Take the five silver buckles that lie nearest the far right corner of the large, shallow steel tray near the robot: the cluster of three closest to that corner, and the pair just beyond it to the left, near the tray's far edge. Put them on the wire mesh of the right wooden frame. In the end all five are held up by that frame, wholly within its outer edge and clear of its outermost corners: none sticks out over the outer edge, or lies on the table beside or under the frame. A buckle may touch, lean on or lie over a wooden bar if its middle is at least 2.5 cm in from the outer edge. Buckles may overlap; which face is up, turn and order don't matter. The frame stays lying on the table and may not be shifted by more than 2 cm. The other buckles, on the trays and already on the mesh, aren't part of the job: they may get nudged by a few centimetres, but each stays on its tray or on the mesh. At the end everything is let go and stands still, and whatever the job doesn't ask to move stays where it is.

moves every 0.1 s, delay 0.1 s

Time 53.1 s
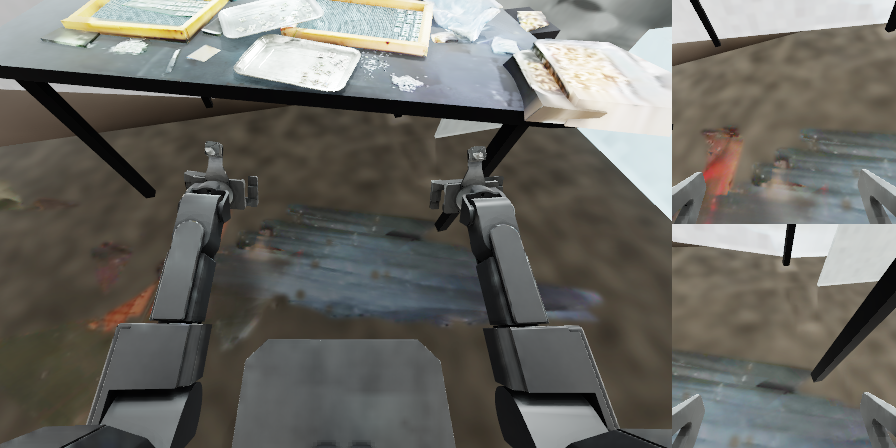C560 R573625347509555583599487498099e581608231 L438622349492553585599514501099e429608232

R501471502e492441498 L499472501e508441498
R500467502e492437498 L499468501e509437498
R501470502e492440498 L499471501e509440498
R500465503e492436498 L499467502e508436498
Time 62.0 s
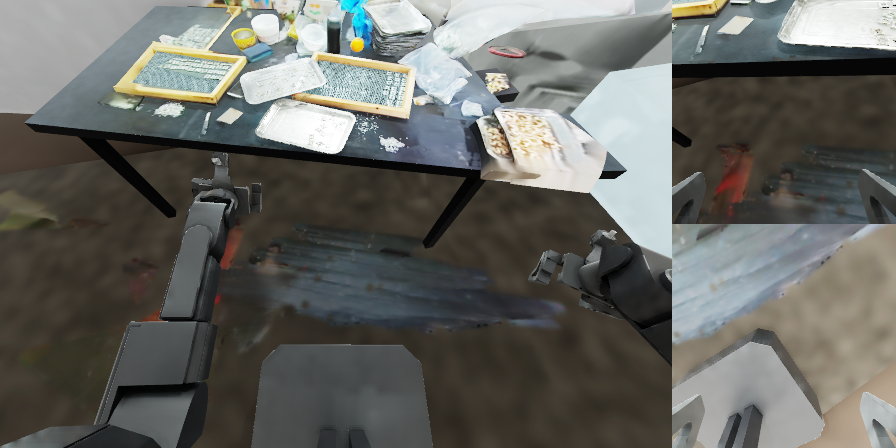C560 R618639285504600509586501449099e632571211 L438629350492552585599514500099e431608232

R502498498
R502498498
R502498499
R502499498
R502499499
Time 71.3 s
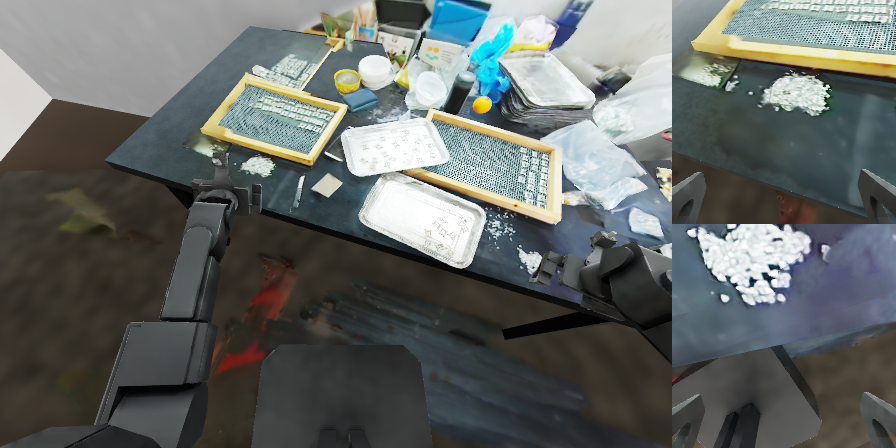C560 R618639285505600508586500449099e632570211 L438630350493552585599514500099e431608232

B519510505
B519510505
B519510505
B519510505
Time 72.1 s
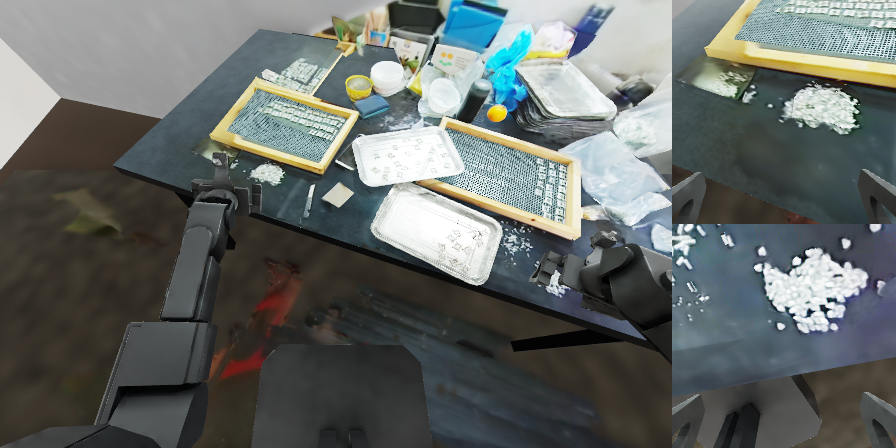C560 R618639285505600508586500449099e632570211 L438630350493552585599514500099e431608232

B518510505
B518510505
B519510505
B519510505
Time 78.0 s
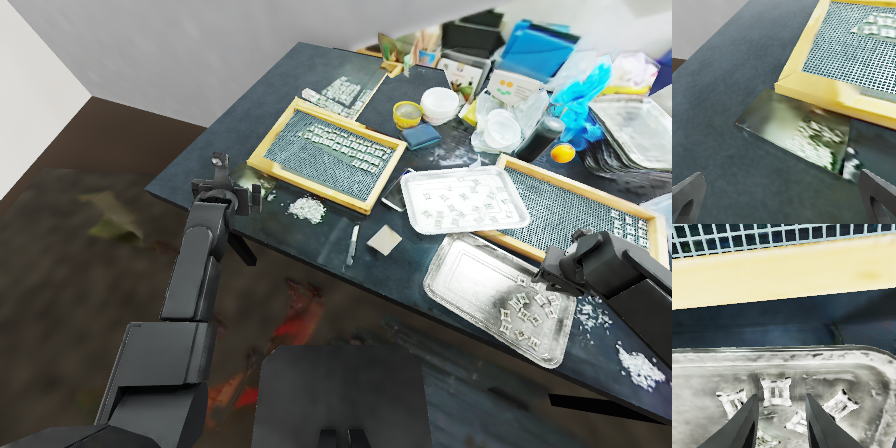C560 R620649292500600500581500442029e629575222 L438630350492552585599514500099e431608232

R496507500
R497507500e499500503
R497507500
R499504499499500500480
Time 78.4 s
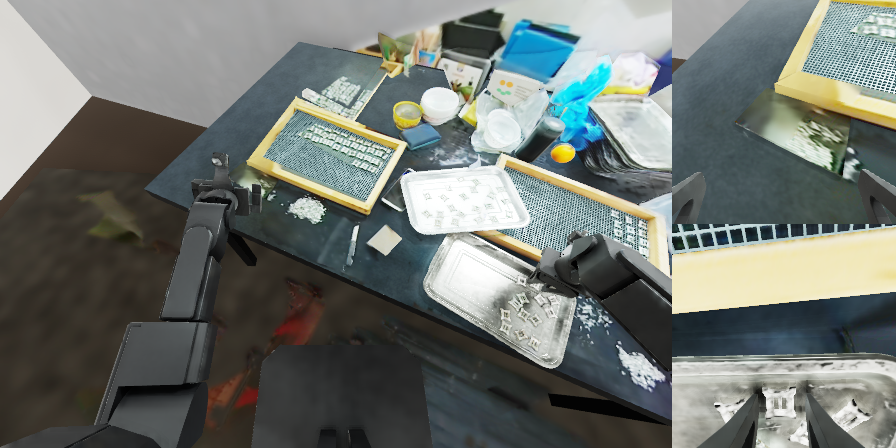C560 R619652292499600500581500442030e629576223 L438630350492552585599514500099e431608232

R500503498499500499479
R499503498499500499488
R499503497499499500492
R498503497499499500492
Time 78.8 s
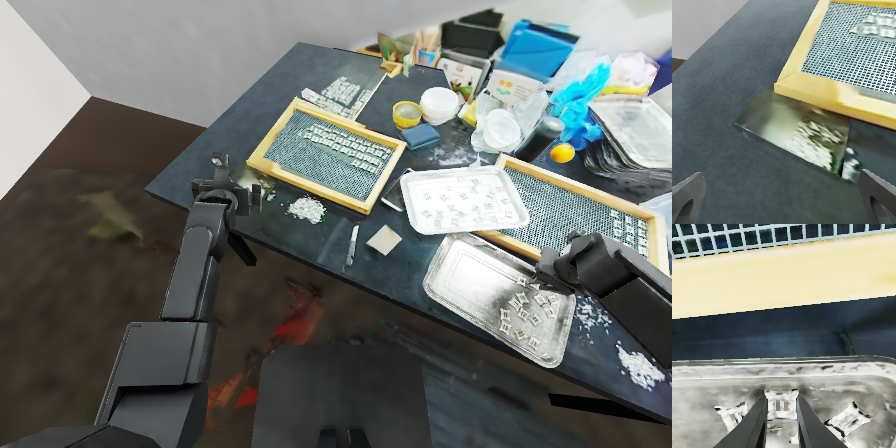C560 R619652293500600500581500441018e629576224 L438630350492552585599514500099e431608232

R499503496499500500492
R499503496
R499503496
R499502497
R499502497
R499502498
R499502498
R499502498
R499502498
R499502498
R499502498
R499502498
R499502498
R499496498
R499490498
R503477503501498499490
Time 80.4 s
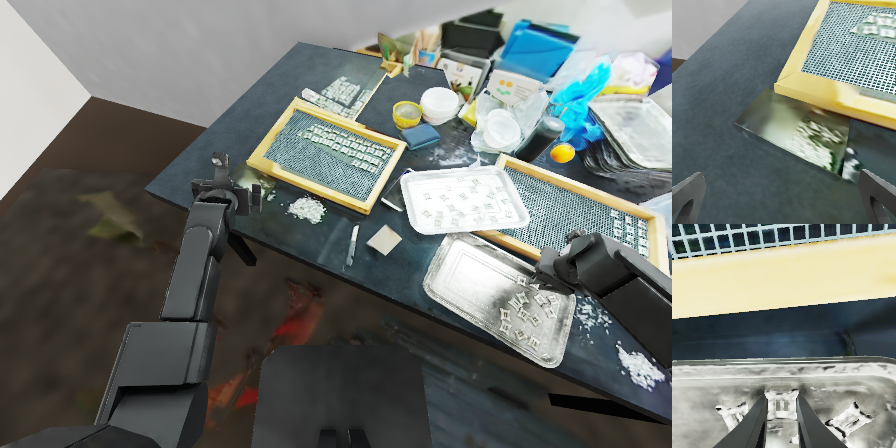C560 R619652292499600499581500441018e629575224 L438630350492552585599514500099e431608232

R508465509502495498490
R525461526504494497490
R539464540505494496490
R547474551505495496490e512476534
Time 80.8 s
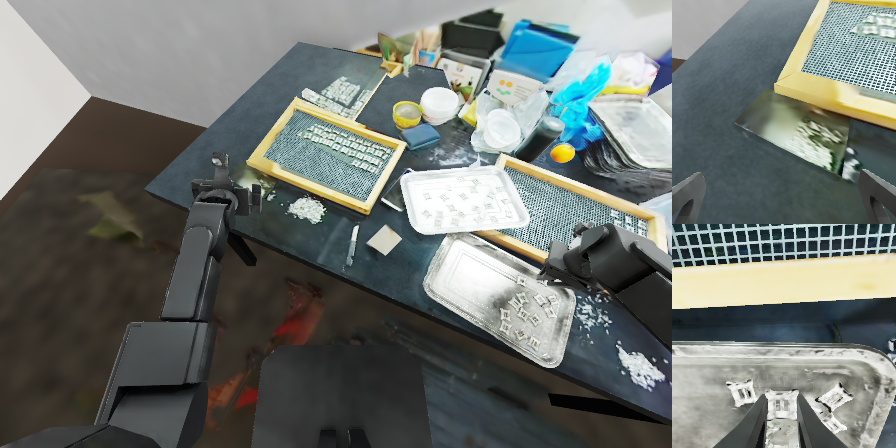C560 R622645296499600499585500447018e632571226 L438630350492552585599514500099e431608232

R551484550504496496490e507479538
R556494547502497495490
R556500546502498495490
R544509534502499496490
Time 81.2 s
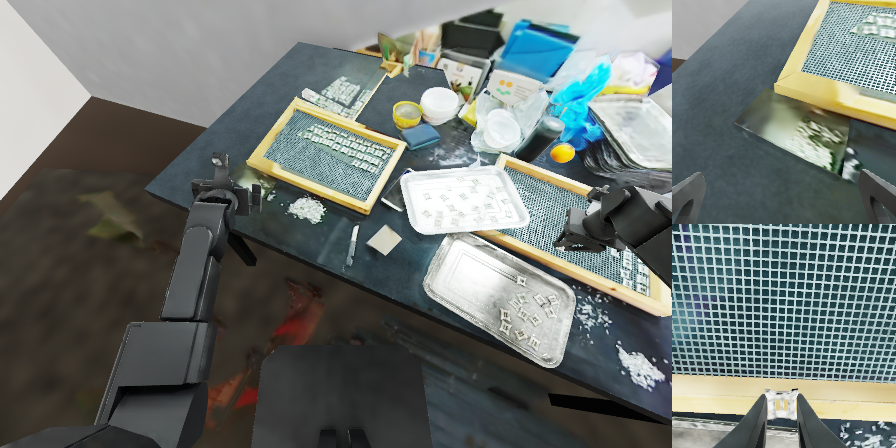C560 R638641315502600503590500456018e633566240 L438630350492552585599514500099e431608232

R525517522501499498490
R512518508
R507513505501500499490
R505504506
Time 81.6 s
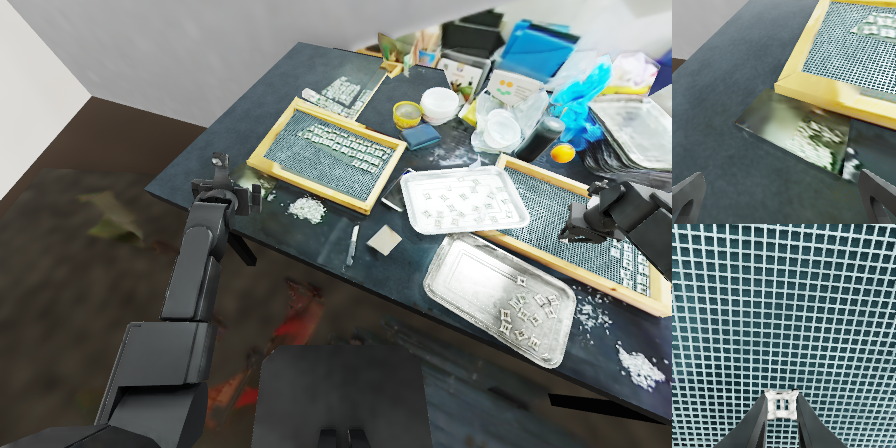C560 R647649321505600504591497458018e629567250 L438630350492552585599514500099e431608232

R504500506
R501498507
R500496508
R499495507
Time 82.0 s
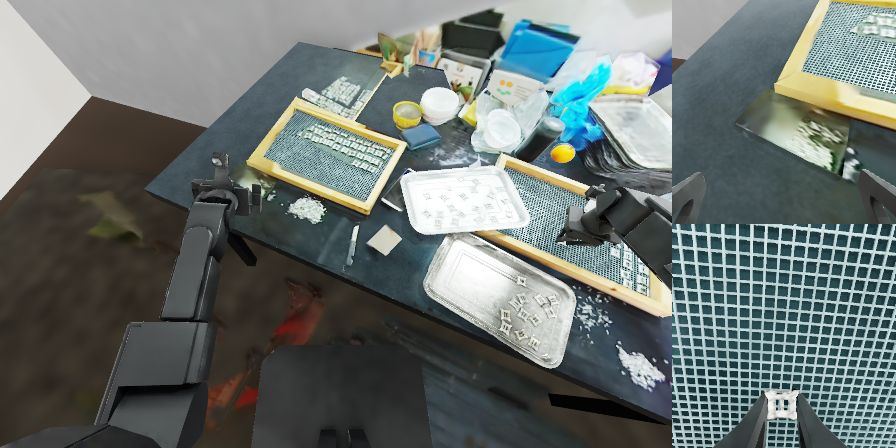C560 R648652321505600505591497458018e629568251 L438630350492552585599514500099e431608232

R499495507
R499495507
R499495507
R499495506
R499495505
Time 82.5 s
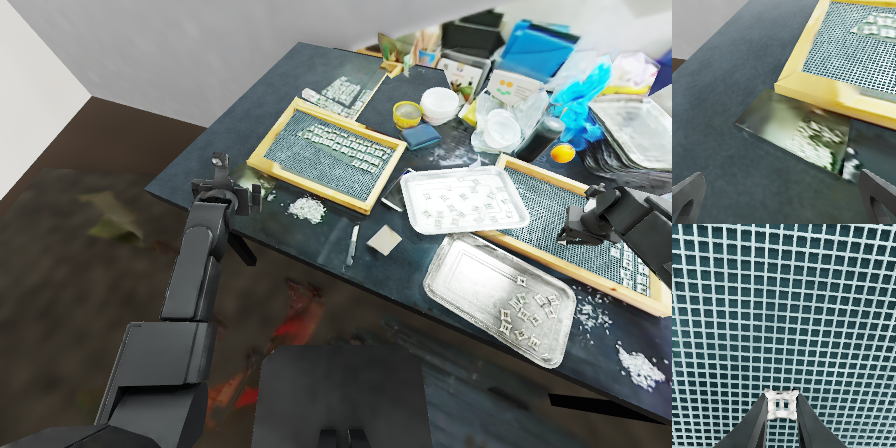C560 R648652321506600505591497458018e628568251 L438630350492552585599514500099e431608232

R499495505
R500496504
R499496503
R500498501
hold
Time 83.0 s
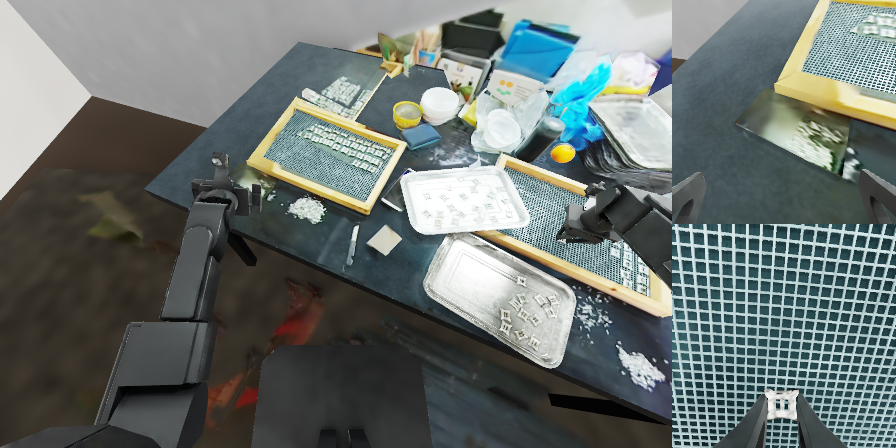C560 R648651322506600506591497459018e628568252 L438630350492552585599514500099e431608232

hold
hold
R501499499500500500519
R500499499500500500519
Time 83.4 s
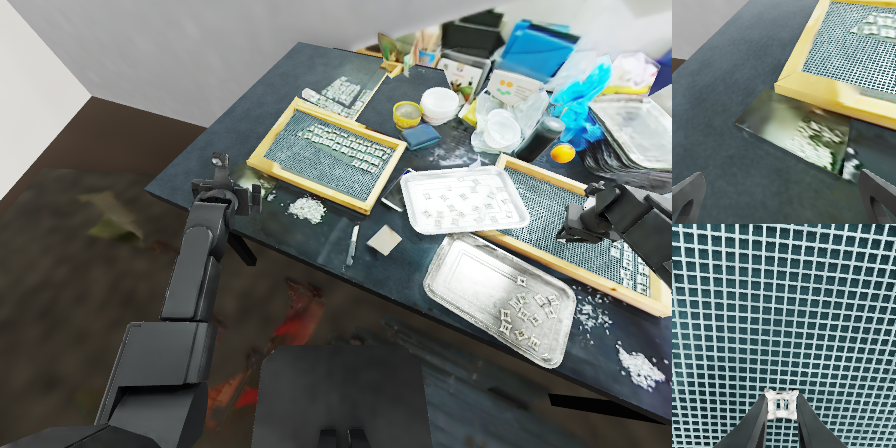C560 R648651323506600506591497459020e628568252 L438630350492552585599514500099e431608232

R500491499499500500515
R500483498
R494474494
R493468485500500500500
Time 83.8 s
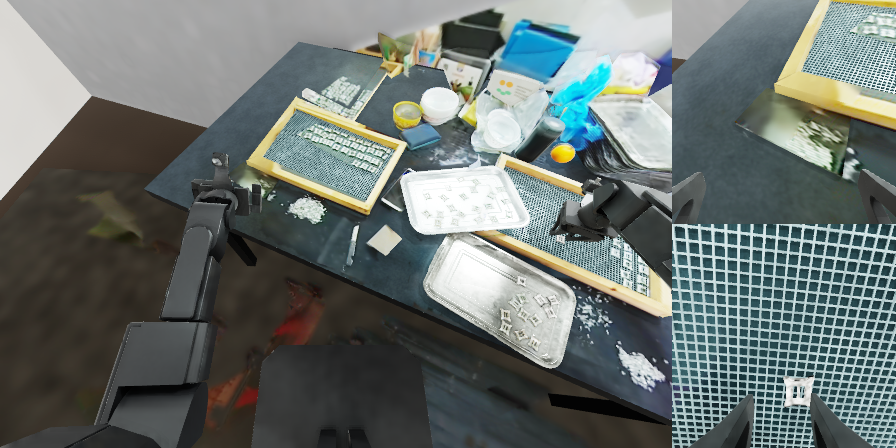C560 R645648323505600505591498459035e629567250 L438630350492552585599514500099e431608232

R478474471499499501500
R464481466499499501500
R451490462498496503500
R449494462499496503500
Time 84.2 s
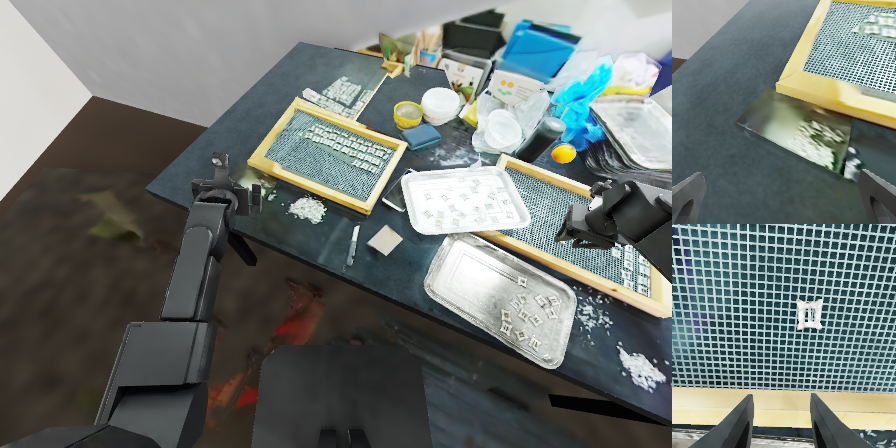C560 R635640313504600503590497457035e634565239 L438630350492552585599514500099e431608232

R453499462499497502500
R454504461498497502500e503498480
R464513469e499503487
R471521474498497502500
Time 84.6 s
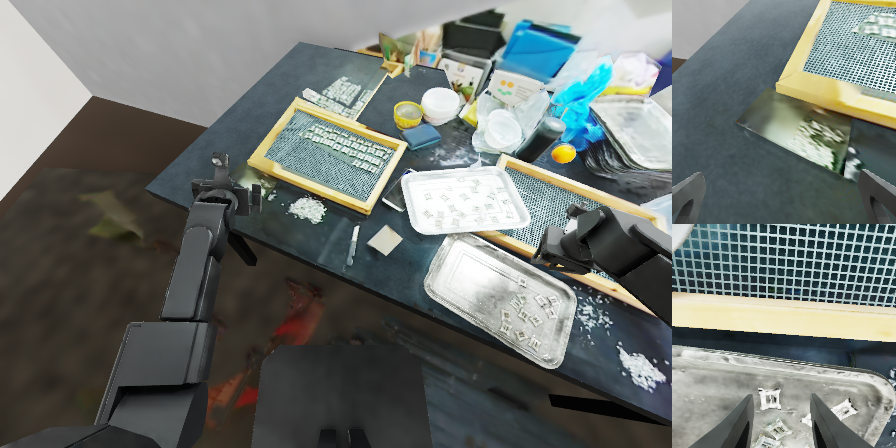C560 R617642300502600502591499458035e634567231 L438630350492552585599514500099e431608232

R486523482497500502500
R490522488497500502500
R499515494
R503511494
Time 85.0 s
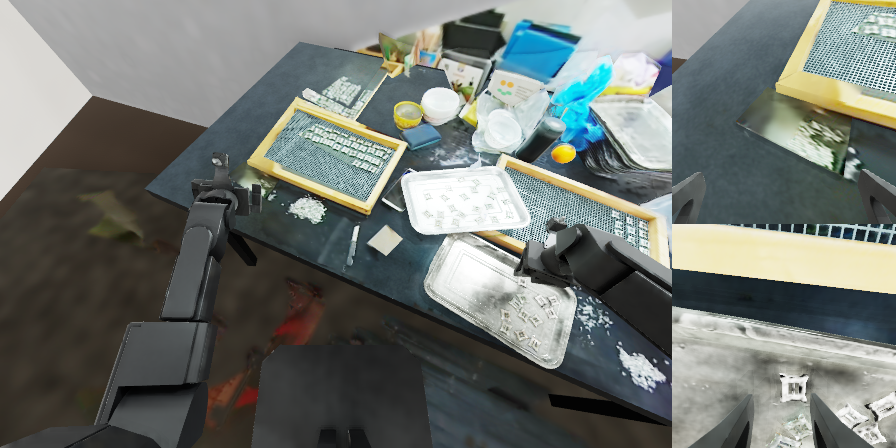C560 R611648296499600501591501460035e632570229 L438630350492552585599514500099e431608232

R502507494
R500505495
R500504495
R501504495
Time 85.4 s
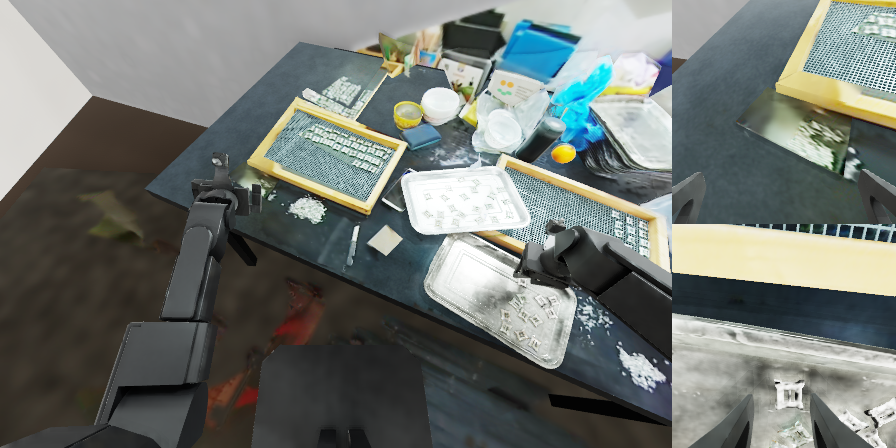C560 R611649295500600501591500459035e632571229 L438630350492552585599514500099e431608232

R500504495
R501504495
R500503495
R500502496
R500501498
hold
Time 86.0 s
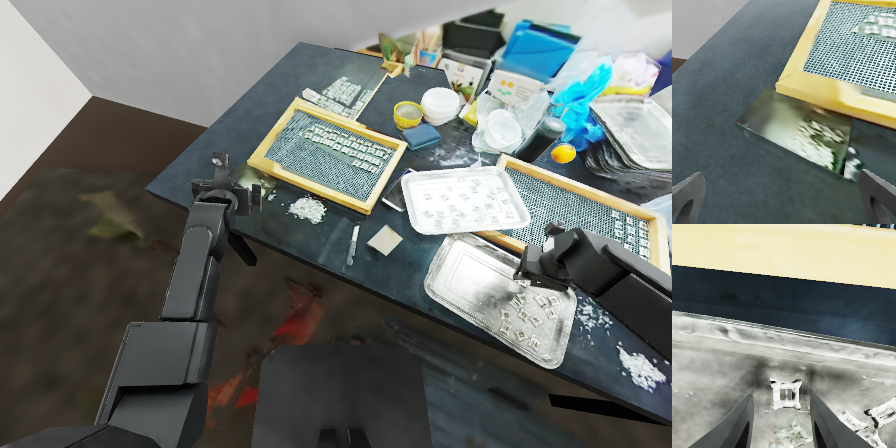C560 R611650294500600500591500459035e632571229 L438630350492552585599514500099e431608232

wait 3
R500501499
R500503498
R500504497
R500504498
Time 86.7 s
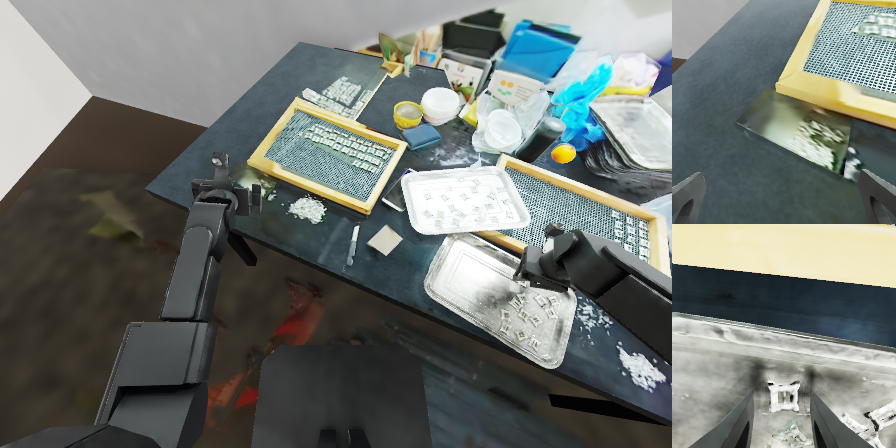C560 R612651294500600500591500459035e632571228 L438630350492552585599514500099e431608232

R500503500
R500503500
R500502500500500500474
R500502500500500500474
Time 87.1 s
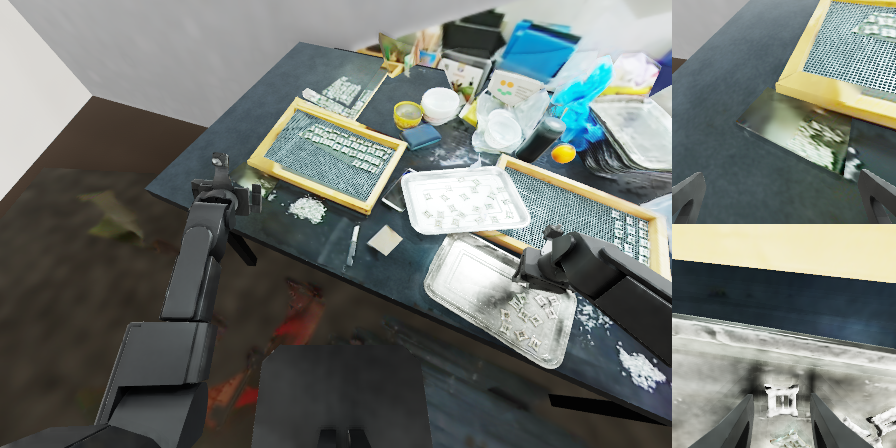C560 R612652294500600500591500459030e631572228 L438630350492552585599514500099e431608232

R500502499499500500485
R500501499499501500492
R500501500500501500492
R500501500500500500492
R500495499
R500490499
R505478503
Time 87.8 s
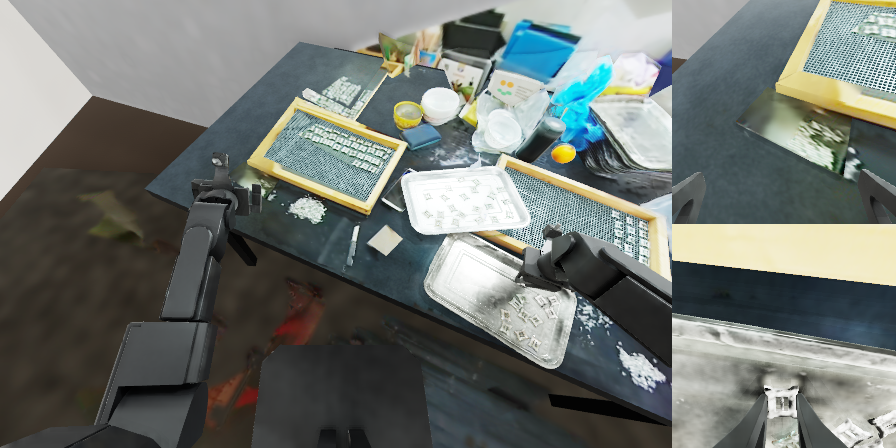C560 R611652294500600500591500459018e632571228 L438630350492552585599514500099e431608232

R510468507502500499490
R530465517504500496490
R543466526505500496490
R554475532504501496490
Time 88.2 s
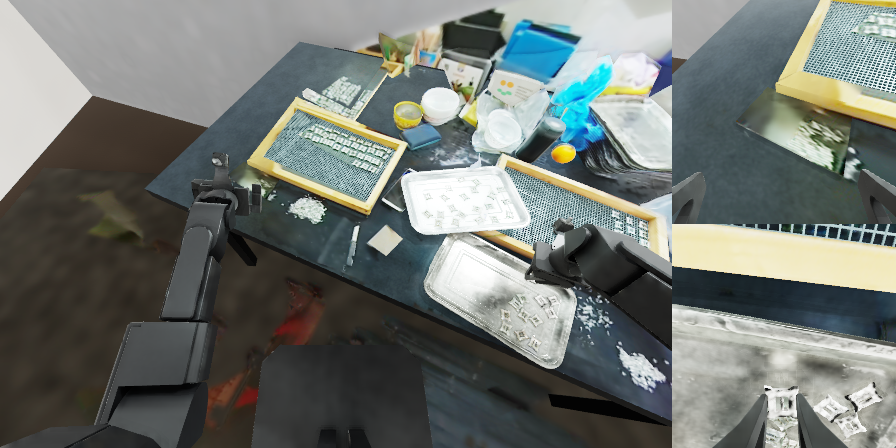C560 R615645295500600500592500461018e634568228 L438630350492552585599514500099e431608232

R561481536505502495490
R564488533504504494490
R564493531503504495490
R564498531504504495490
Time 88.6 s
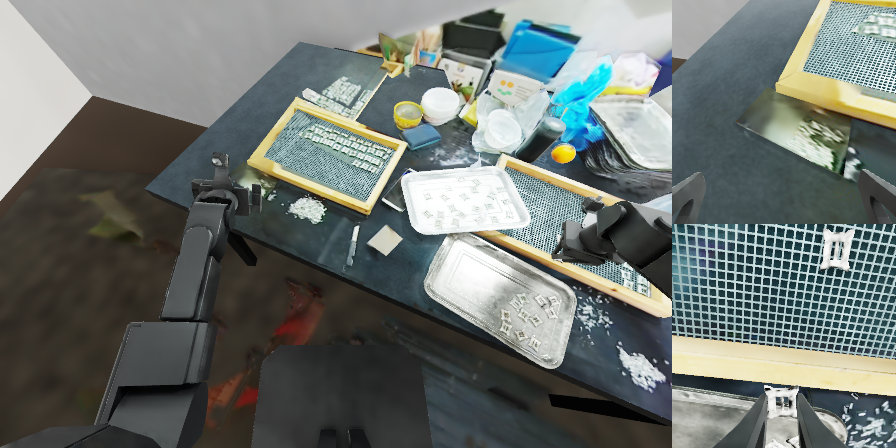C560 R633641307504600505593498462018e636563234 L438630350492552585599514500099e431608232

R563503530504504495490
R547511519502504496490
R530517513501504498490
R514517506
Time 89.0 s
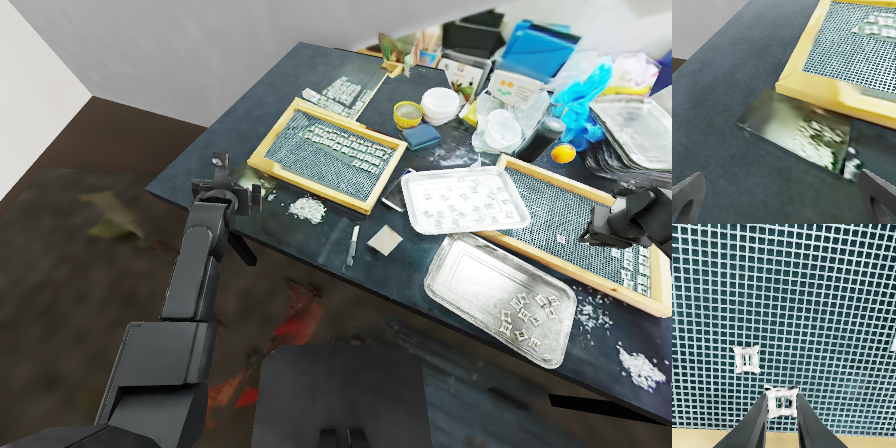C560 R653644316510599510592495460018e635562242 L438630350492552585599514500099e431608232

R508512505501502499490
R505505505
R503502505
R501499506
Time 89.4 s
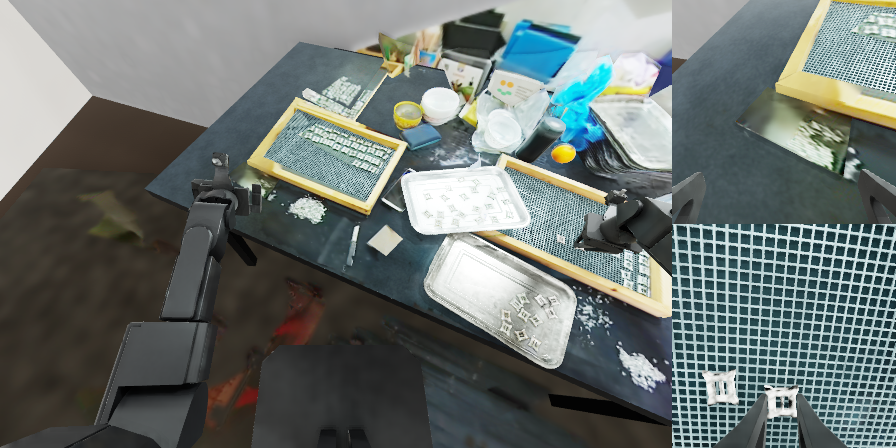C560 R656650316510599510591494459018e632565246 L438630350492552585599514500099e431608232

R501498506
R501496506
R501495506
R501494507
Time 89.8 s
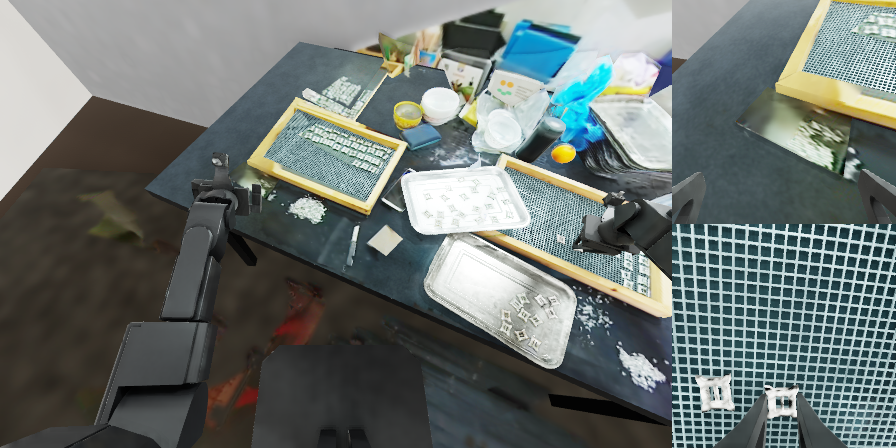C560 R656651316510599509591494459018e632565246 L438630350492552585599514500099e431608232

R500494507
R500494507
R500495506
R500497504
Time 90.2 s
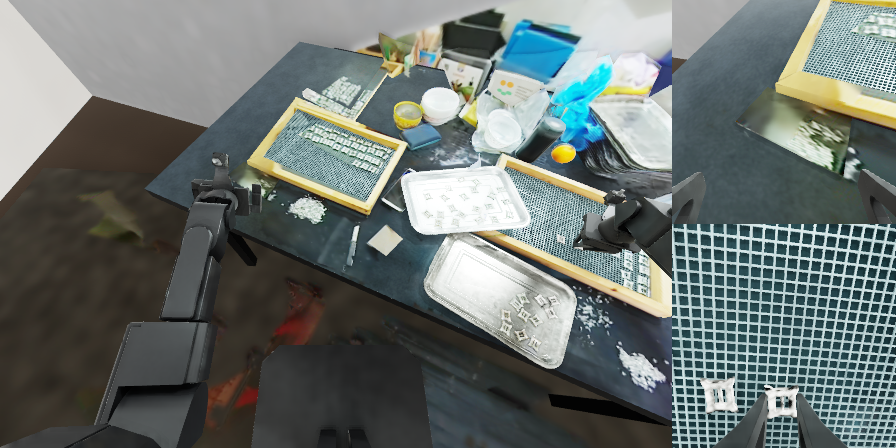C560 R656651317511599510591495459018e632565246 L438630350492552585599514500099e431608232

R500498502
hold
hold
hold
R500499500500501500516
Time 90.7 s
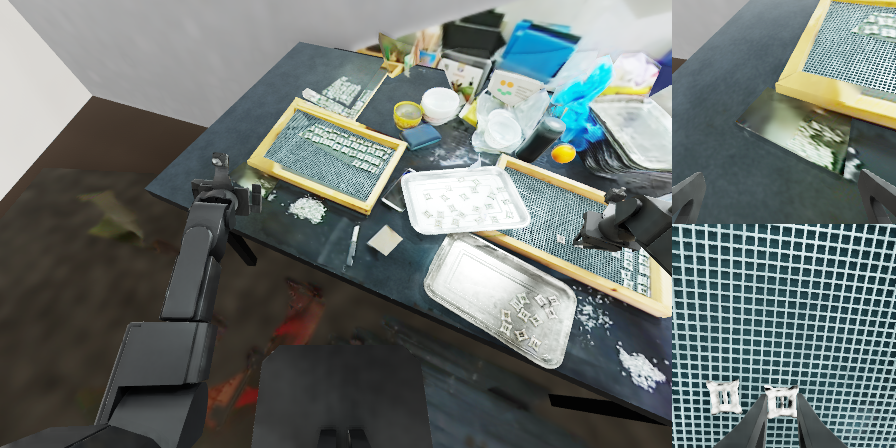C560 R656650318511599511591495459018e632565247 L438630350492552585599514500099e431608232

R500499500500501500516
R499491500500503500513
R498483499499506501500
R491474493500510503500
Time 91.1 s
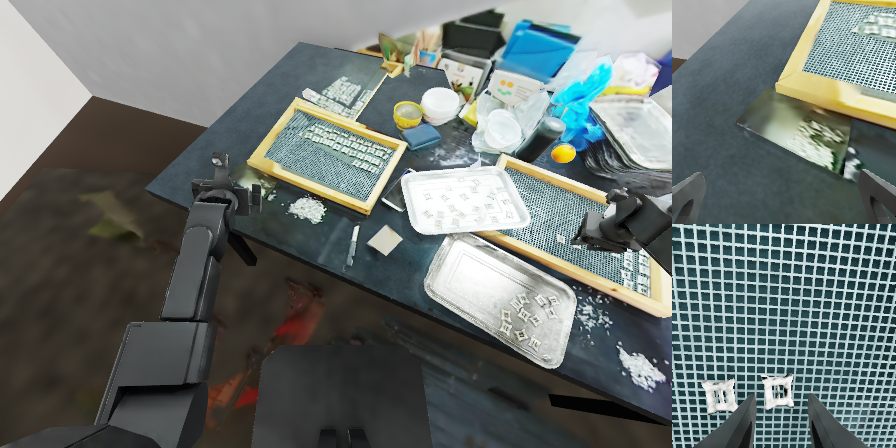C560 R656649318511599509589494456032e632565246 L438630350492552585599514500099e431608232

R489469485501516503500
R481473467500518502500
R469478460500519503500
R459487456499518505500
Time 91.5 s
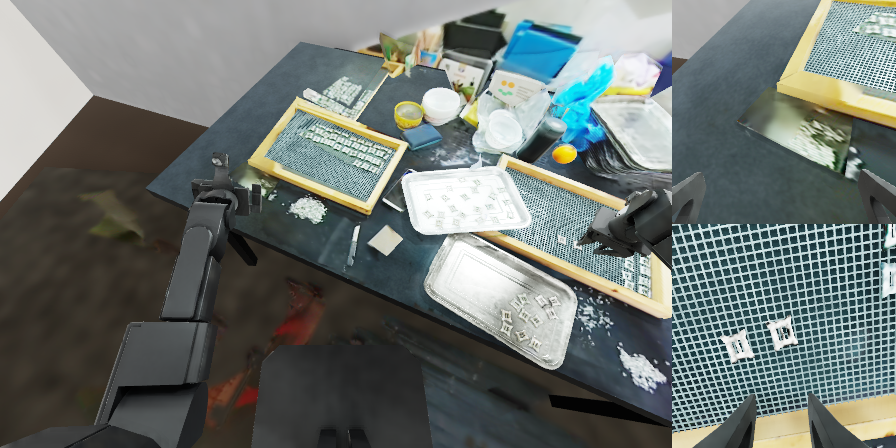C560 R649641309510599505574496433032e634565238 L438630350492552585599514500099e431608232

R457491458500519505500
R458497458500519505500
R453506458500518506500
R457519465500517507500
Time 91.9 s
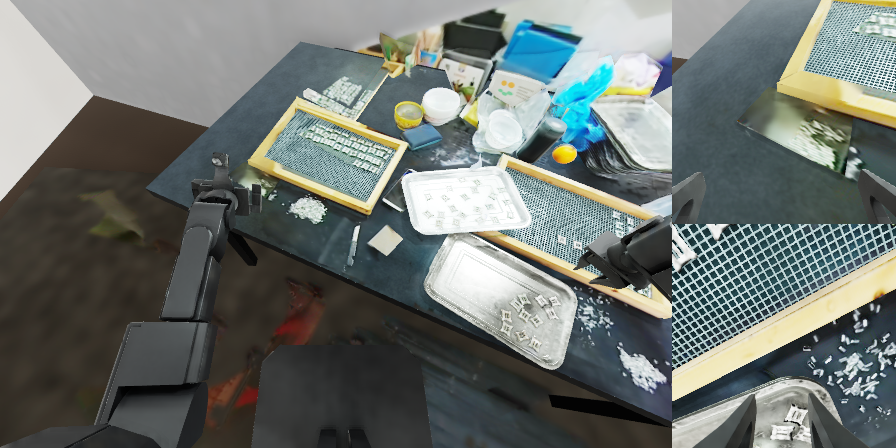C560 R636639292507600500549497413032e633569224 L438630350492552585599514500099e431608232

R467524474500515506500
R484520486500511504500
R494515492500507503500
R502510495499504501500
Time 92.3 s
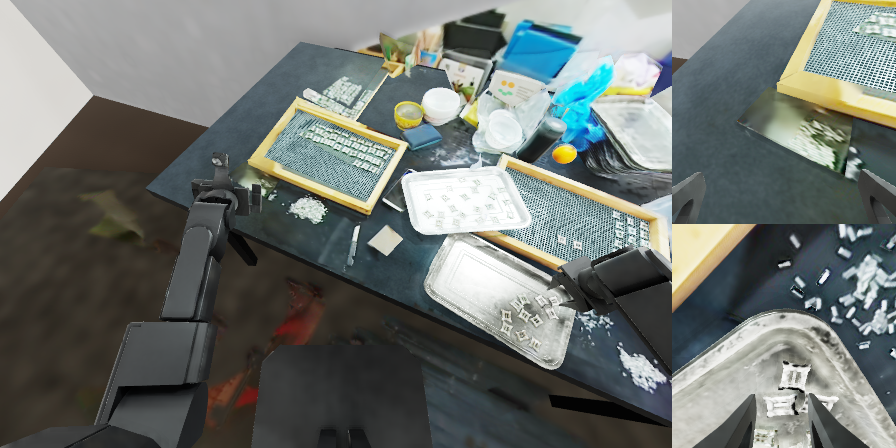C560 R624648284500600500533500406032e626579217 L438630350492552585599514500099e431608232

R502508494
R501504496
R500502496
R500501497e497503497
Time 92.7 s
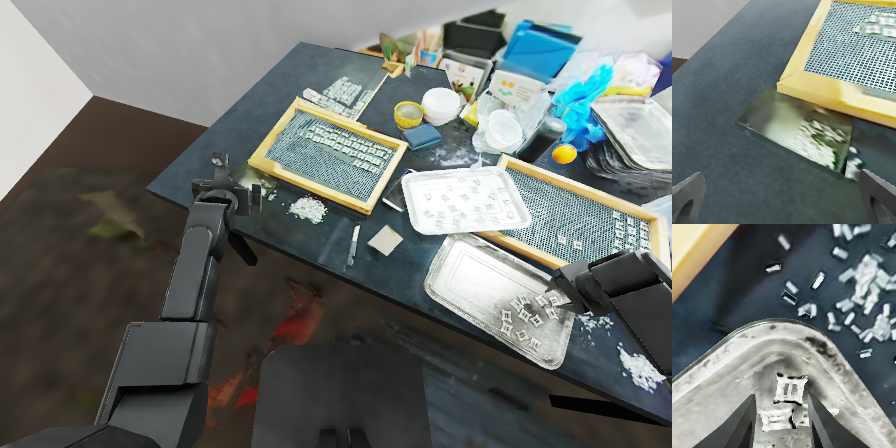C560 R625650283500600500531500405032e625581217 L438630350492552585599514500099e431608232

R500501497
R499501497
R500500496
R501499498
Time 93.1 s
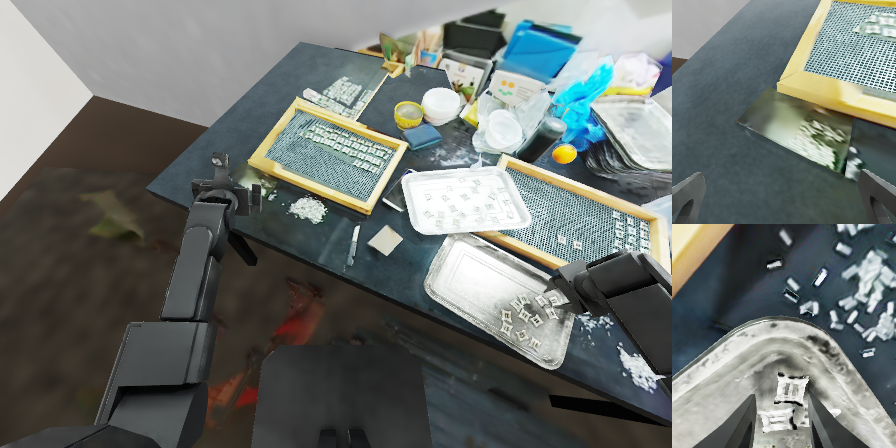C560 R624650283500600500531500405032e624582217 L438630350492552585599514500099e431608232

R501499498
R501499498
R501499498
R501499498
hold
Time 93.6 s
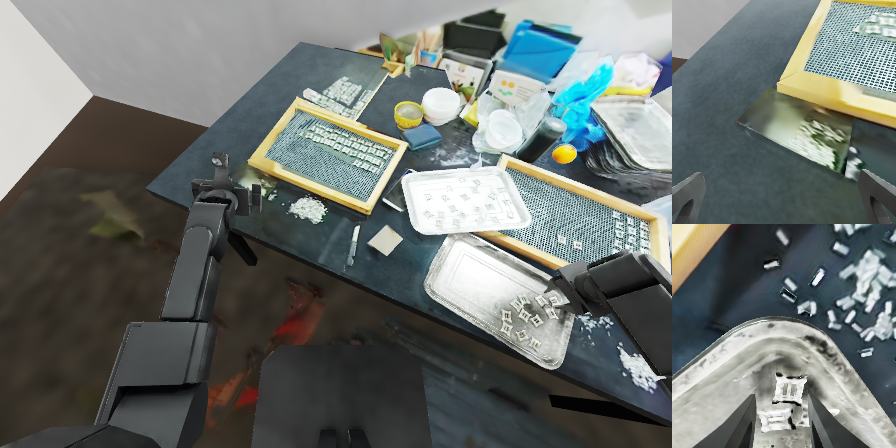C560 R625650283500600500531500405032e624582217 L438630350492552585599514500099e431608232

hold
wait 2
R502500499
R503502498
R502504498
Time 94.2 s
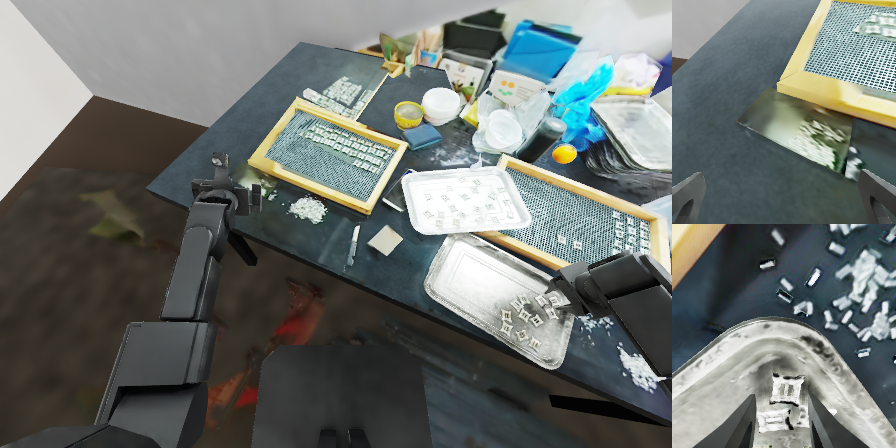C560 R625650283500600500531500405032e624582216 L438630350492552585599514500099e431608232

R501505498
R500505499
R498506499
R497505500500501501491
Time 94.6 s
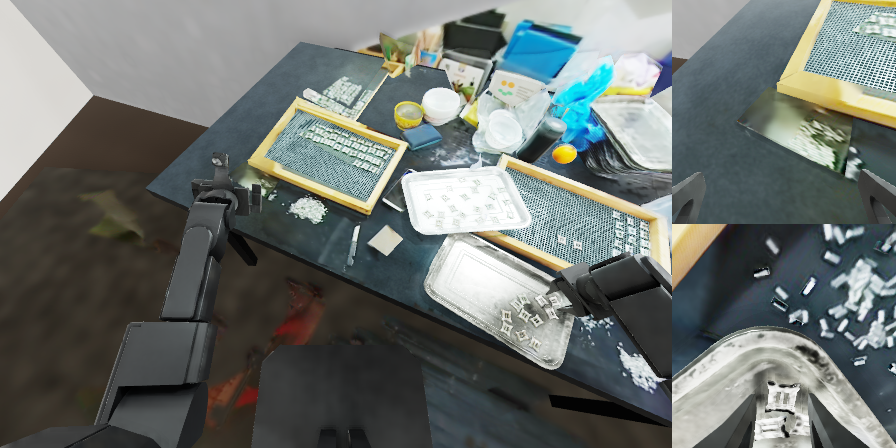C560 R626651282500600499531499405032e624582216 L438630350492552585599514500099e431608232

R496504500500501501491
R497503500500501501494
R497502500
R497502500
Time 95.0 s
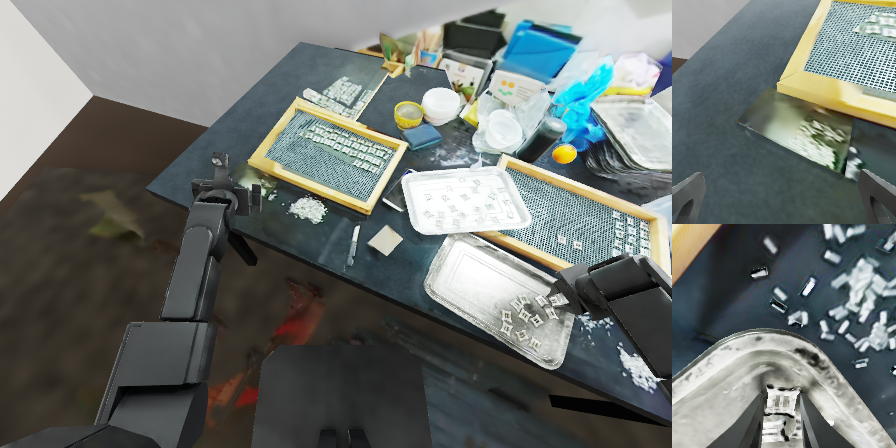C560 R626652282500600499531500405023e623582216 L438630350492552585599514500099e431608232

R497502500
R498502500500500500487
R498502500500500500487
R497502499500500501491
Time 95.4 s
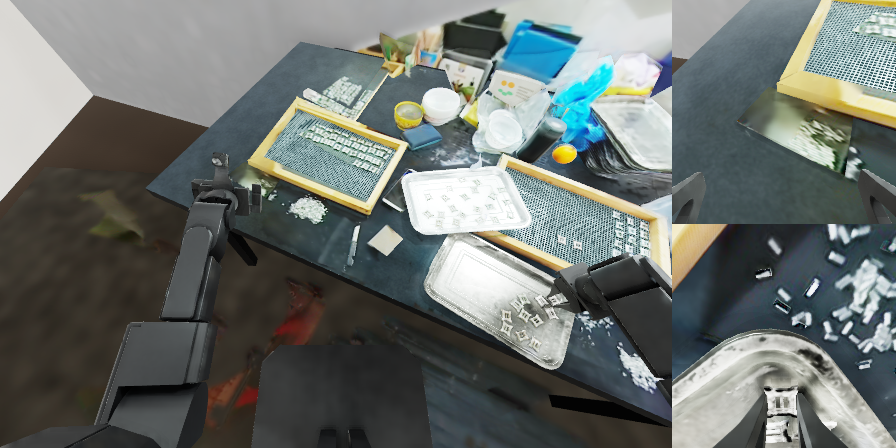C560 R626652283500600500531500405018e623582216 L438630350492552585599514500099e431608232

R498501499500500500492
R499501499499500500492
R498501499
hold
R499495499
R499489500
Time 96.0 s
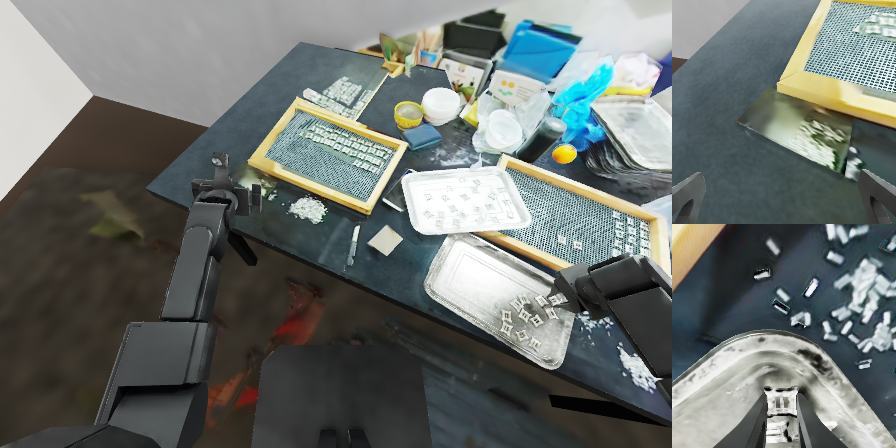C560 R626652283500600500530500405018e623582216 L438630350492552585599514500099e431608232

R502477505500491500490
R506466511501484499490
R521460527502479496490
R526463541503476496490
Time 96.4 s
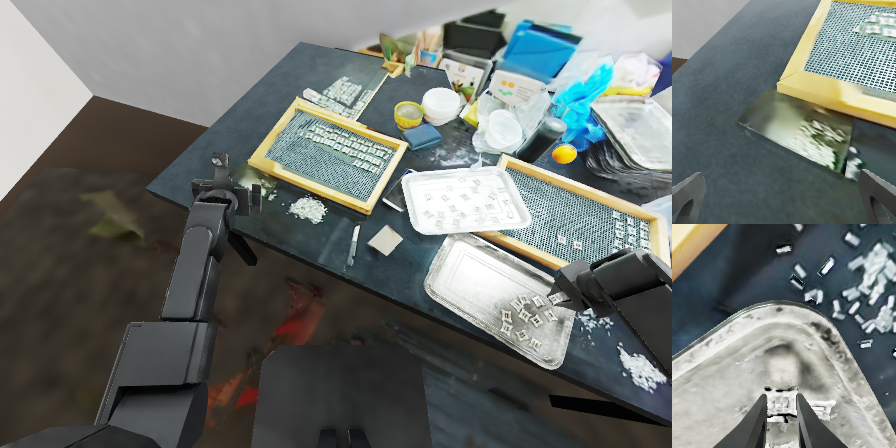C560 R624647284497600498542499409018e627578219 L438630350492552585599514500099e431608232

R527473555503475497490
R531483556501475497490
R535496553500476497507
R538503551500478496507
